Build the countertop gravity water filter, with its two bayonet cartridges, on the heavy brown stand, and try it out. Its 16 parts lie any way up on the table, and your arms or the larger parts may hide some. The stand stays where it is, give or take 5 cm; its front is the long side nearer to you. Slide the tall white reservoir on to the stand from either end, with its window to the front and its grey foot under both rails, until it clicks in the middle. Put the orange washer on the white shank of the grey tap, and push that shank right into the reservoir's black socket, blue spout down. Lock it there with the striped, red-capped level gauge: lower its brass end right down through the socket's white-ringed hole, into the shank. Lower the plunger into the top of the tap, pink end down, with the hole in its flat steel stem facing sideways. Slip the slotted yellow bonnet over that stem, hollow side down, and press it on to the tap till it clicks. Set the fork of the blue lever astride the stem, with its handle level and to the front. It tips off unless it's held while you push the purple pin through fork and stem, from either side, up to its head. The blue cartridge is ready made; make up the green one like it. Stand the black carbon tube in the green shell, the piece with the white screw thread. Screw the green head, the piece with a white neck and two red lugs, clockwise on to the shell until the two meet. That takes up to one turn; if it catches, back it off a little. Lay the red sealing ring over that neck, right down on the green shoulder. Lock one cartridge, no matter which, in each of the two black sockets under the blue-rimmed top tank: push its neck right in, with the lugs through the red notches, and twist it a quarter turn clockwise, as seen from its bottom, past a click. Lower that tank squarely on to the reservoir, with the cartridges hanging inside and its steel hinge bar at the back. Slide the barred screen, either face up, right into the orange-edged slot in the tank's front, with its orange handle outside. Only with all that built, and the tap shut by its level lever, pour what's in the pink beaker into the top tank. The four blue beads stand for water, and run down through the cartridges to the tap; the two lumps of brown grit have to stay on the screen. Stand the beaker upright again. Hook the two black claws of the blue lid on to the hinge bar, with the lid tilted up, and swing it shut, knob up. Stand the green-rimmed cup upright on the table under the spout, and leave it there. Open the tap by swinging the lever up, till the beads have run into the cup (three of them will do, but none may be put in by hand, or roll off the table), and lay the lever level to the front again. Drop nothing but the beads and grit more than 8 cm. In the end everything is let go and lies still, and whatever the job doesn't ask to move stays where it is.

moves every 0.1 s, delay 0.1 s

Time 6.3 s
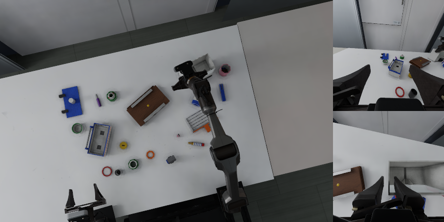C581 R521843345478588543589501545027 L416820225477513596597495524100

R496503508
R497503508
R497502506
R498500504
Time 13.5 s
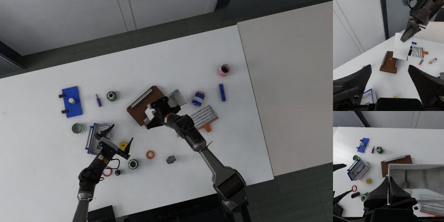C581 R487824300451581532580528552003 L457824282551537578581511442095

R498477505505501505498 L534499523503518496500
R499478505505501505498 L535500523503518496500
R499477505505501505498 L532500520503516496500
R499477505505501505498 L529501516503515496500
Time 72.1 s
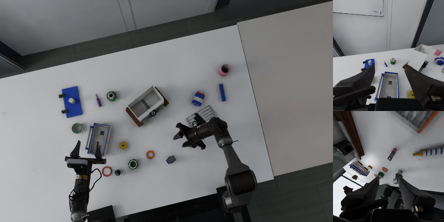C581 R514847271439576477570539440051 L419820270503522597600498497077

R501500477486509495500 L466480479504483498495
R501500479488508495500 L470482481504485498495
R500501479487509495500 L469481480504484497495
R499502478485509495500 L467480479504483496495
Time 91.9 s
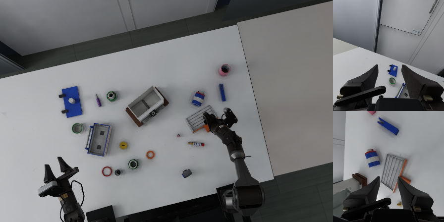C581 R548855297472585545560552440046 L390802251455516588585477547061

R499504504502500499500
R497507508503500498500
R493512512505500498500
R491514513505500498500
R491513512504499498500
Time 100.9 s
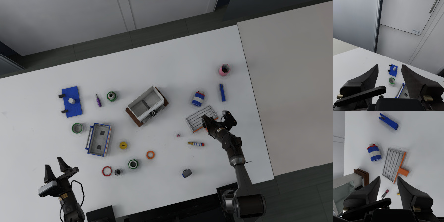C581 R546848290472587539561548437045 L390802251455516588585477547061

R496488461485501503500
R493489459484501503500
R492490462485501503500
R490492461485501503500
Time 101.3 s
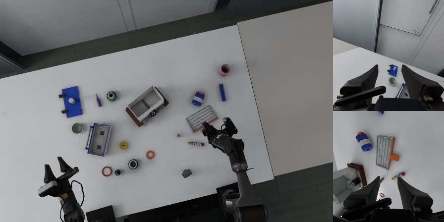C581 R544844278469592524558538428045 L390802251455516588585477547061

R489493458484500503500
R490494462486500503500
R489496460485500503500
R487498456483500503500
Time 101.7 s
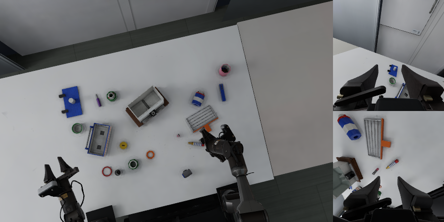C581 R541842267467594511556529423045 L390802251455516588585477547061

R488500459484500503500
R487503457483500504500
R484505455482501504500
R486504461484501504500
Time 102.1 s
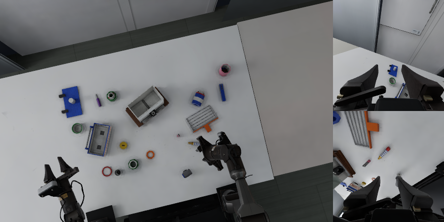C581 R537842256464593496556518419045 L390802251455516588585477547061

R486507465485501504500
R487510469486501504500
R487511472487501503500
R489510476488501502500
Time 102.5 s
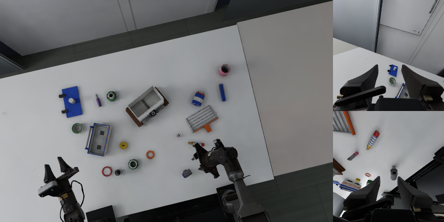C581 R533844247461591484555509417045 L390802251455516588585477547061

R491510482491500502500
R493511486493501501500
R495511489495501501500
R495510492496501501500
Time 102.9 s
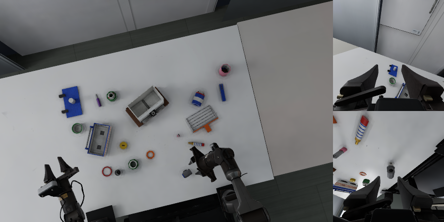C581 R530847242460589477555503416045 L390802251455516588585477547061

R495509492497500501500
R495509492497500501500
R496510492497500501500
R497507493
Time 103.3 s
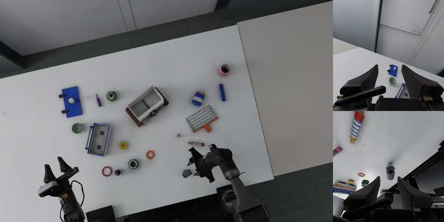C581 R529849241459588475554502416045 L390802251455516588585477547061

R498505494
R499503495
R500502495
R500502495
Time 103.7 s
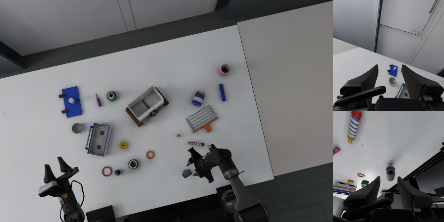C581 R528850241459588475554502416045 L390802251455516588585477547061

R500502495
R500502495
R500502495
R500502495
R500501495
R500501496
R500500498
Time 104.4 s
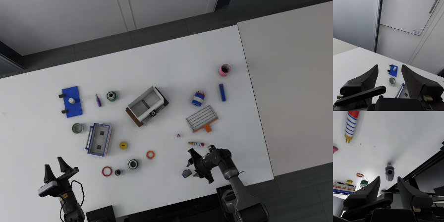C581 R528851240459587474554501416045 L390802251455516588585477547061

hold
hold
R496508496
R494515494
R493518494
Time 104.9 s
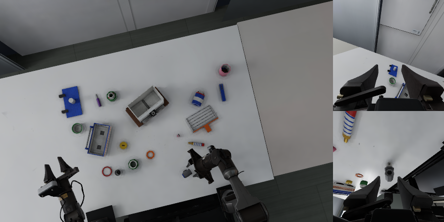C581 R528852239459587473554500416045 L390802251455516588585477547061

R493516495
R494513497
R495511498
R496509498
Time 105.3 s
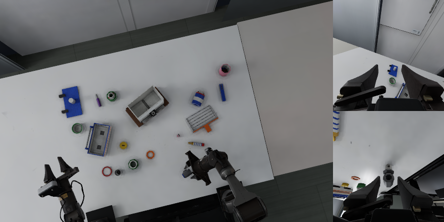C581 R526857237459587473554500416045 L390802251455516588585477547061

R496508498
R496508498
R496508498
R497506499
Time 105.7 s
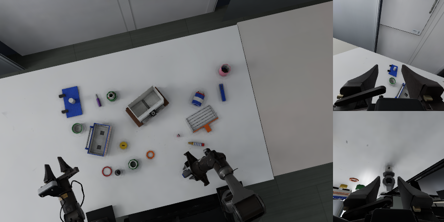C581 R524860236459587473554500416045 L390802251455516588585477547061

R499504499
R500502500
hold
hold
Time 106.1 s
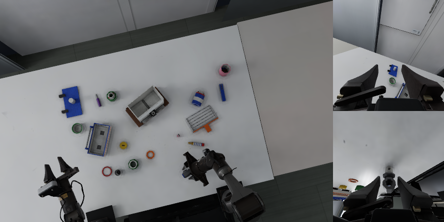C581 R524861236459587474554500416045 L390802251455516588585477547061

hold
R500500500500500500460
R500500500500500500460
R500500500500500500469
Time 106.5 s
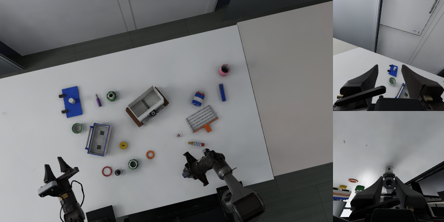C581 R524861236459587474554500416028 L390802251455516588585477547061

R500500499500500500475
R500500499500500500475
R500500500500500500475
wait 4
R500494500 L503501501497502502500
R500487499 L506503501494503504500
R500477500503498500490 L516507502489507507500
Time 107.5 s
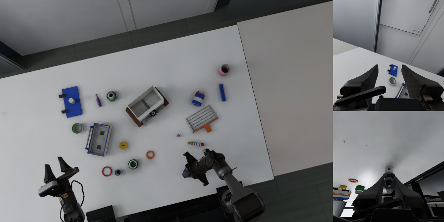C581 R524861236459587474554500416026 L391802251456517588586479547061

R499468501506496501490 L524512502486510509500
R499472502511492502490 L531515503484514511500
R499479502515490502490 L534517503484516511500
R499484502518488502490 L536517504484517511500
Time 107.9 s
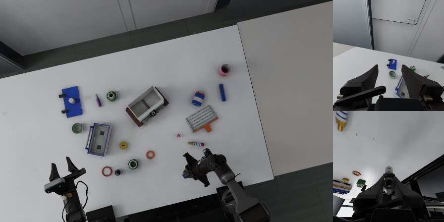C581 R524853236459588478559508419026 L398806252464526590592492539061

R499485504520487502490 L536518503485517510500
R499486506522487503490 L535517503485518510500
R499487506522487503490 L535517503485518509500
R498486507522487503490 L534517502486519509500
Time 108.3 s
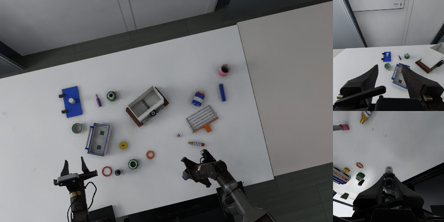C581 R523849236459590490569524432026 L410811253478538590598509520061

R497486508522487503490 L534519502486519508500
R497485509522487503490 L534520503485520508500
R497485509522487504490 L535520503485520507500
R496484509523487504490 L535522503485520507500
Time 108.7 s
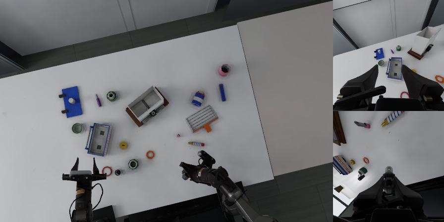C581 R522845237456590504577540450026 L421815253492549587598520498061

R496483509523487504490 L535522503486520507500
R495482510523488504490 L534522502486520508500
R495481511523488504490 L535522502486519508500
R494480511523488504490 L534522502485519508500
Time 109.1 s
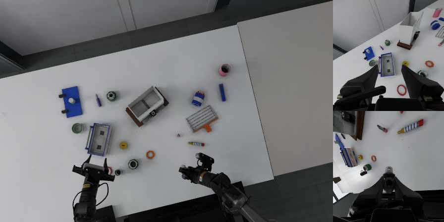C581 R521841239451585517581552472026 L432821255506561579592526472061

R494480511524487504490 L533522502486519508500
R494479511524488504490 L532522501486520508500
R493478511524488504490 L532522500486520508500
R492477512524488504490 L533522500486520508500
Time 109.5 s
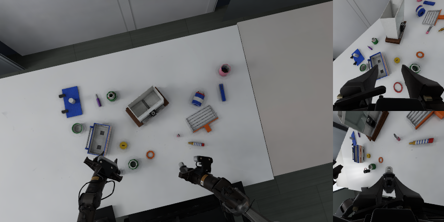C581 R519836241445578529581558496025 L443827256516573567581529449061

R492476512525488504490 L533523500486520507500
R492475512525489504490 L533523499487520507500
R492474512525489504490 L532524499487521508500
R491473512525490504490 L533524498487521507500
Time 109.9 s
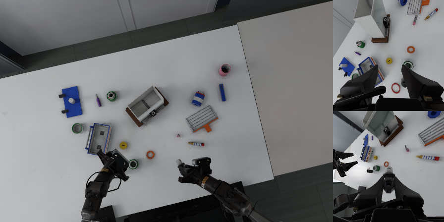C581 R517831244439569538578559520025 L453833256522583552565527429061

R491473512526490504490 L533524498486521507500
R490472512526490504490 L532525498487521506500
R490471511526490503490 L532525497487521506500
R490470511526490503490 L532526497487522506500
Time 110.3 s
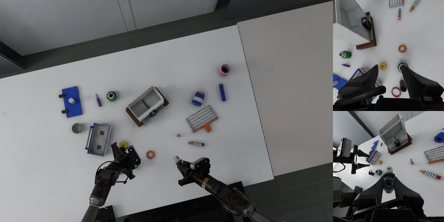C581 R515826247433557547574552543025 L463840257525590535545521413061

R490469511526490503490 L532527496486522505500
R490469511527491502490 L529528495486522505500
R490468511527491502490 L527530495486522504500
R490469511527492501490 L523533494488518503500
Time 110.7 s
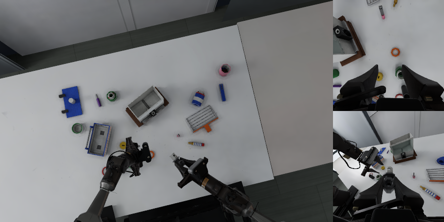C581 R512819250427544552568539563025 L472848258526595517522511403061

R491469512527493501490 L519536494489514503500
R491469513527493500490 L512526493493508502500
R490470512526493499490 L506514494495504500500
R490470512526493499490 L503506494497502499500
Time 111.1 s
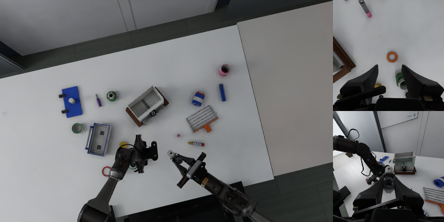C581 R509811254423530556562519576025 L477857258524597505508504400061

R489468512526493499490 L503503495
R488465511526493500490 L502504495
R488464510525493500490 L502504495
R488465510526493500490 L501504495
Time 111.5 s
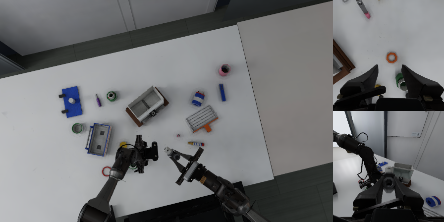C581 R507805258420519556557495582025 L478857258525597505507503400061

R488466510526492499490 L501504495
R489466510527492498490 L501504495
R489467509526492498490 L501504495
R489468508526492497490 L501504495
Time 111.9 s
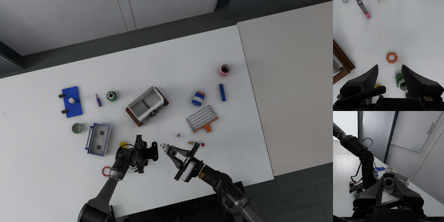C581 R503799262416509553549472582025 L478857258525597505507503400061

R489467508526492498490 L501504496
R490469507526491497490 L500503496
R490470506525491497490 L500503497
R493477503518493498490 L500502497
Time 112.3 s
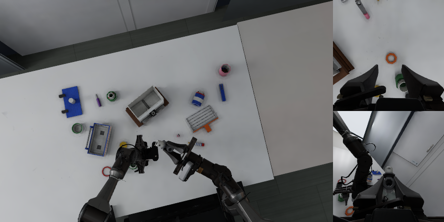C581 R500792265412500547540449576025 L478857258525597504507502400061

R494479503517493498490 L500502497
R495480504516493498490 L500502497
R496481504515494499490 L500502497
R496482502515494499490 L500502497
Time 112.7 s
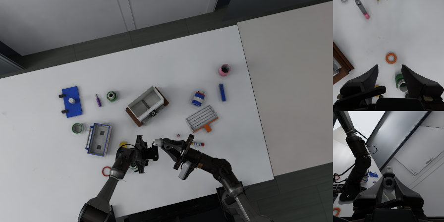C581 R498788267408496540533435569025 L478857258525597504507502400061

R496483502515494498490 L500502498
R496483502515493498490 L500501498
R497485501512494499490
R498487501515492498490
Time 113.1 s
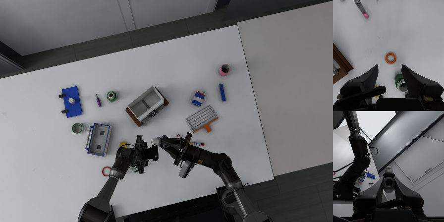C581 R496785268406494533526425561025 L478858257525597503507502400061

R498487501518491497490
R499488500514493497490
R500490499509495499490
R500492499504498500490
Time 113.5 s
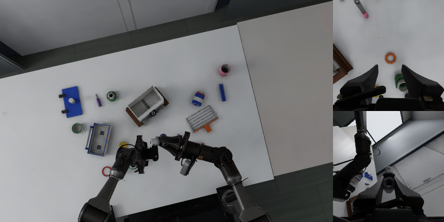C581 R495783269403494524518416552025 L478858257525597503507501400061

R501492500
R501492500
R501492500
R501492500
R501492500
R501492500
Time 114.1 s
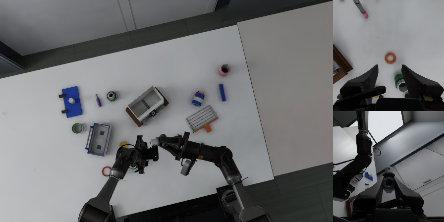C581 R495783269403494523517415551025 L478858257525597503507501400061

R501493500
R501495500
R501497500
R501498499
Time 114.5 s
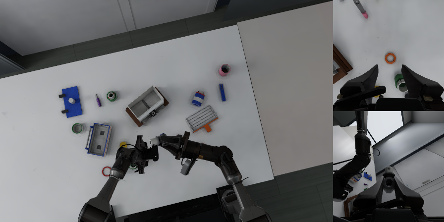C581 R495781269403493523518415549025 L478858257525597503507501400061

hold
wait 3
L504510500500505500500
L508518501500509500500
L510521502501511500500
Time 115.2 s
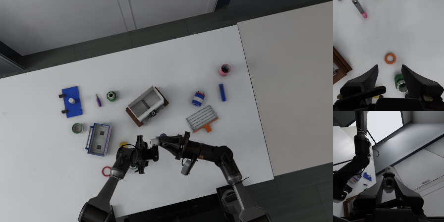C581 R495781269403493523518415549025 L478859257525597501504500400061

L509519503501508500500
L508514507503504499500
L506510508503501499500
L506508508503500499500
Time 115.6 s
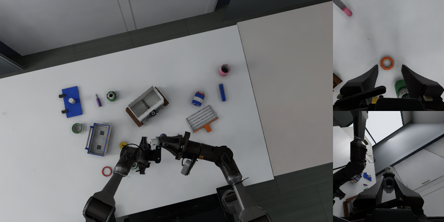C581 R495781269403493523518415549025 L480866255524597497496498400061

L504505507503500499500
L504505506503500499500
L504506506503500499500
L504508505
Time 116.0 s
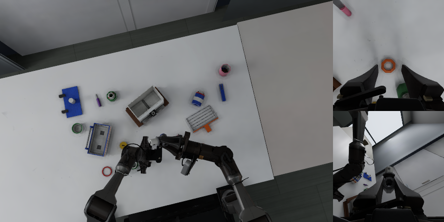C581 R495781269403493523518415549025 L481868256525597498496499400061

L503508504
L502505503
L501503503
L500502503
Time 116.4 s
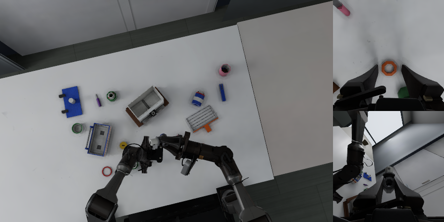C581 R495781269403493523518415549025 L482870256525597498496499400061

L500502503
L500502503
L500501503
L500501504
L500501503
L500501502
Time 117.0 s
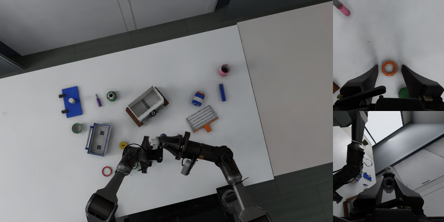C581 R495781269403493523518415549025 L482870256525597499495500400061

L500501502
L500501503
L500501503
L500501503
L500501502
L500501502
L500501502
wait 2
L500500501501500500495
L500500501501500500495
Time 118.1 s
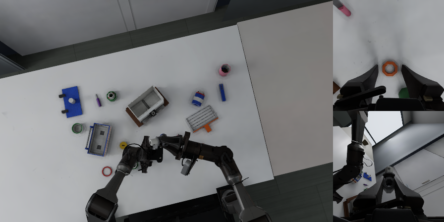C581 R495781269403493523518415549025 L482870257525597499495500400060

L500501501500500500492
L500501500500500500492
L499500500500500500492
L499500500500500500492
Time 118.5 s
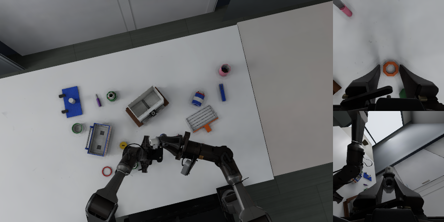C581 R495781269403493523518415549025 L482870257525597500496501400049

L499500499500500500492
L499501499499500500492
L499500499499500500492
L499500499499500500492
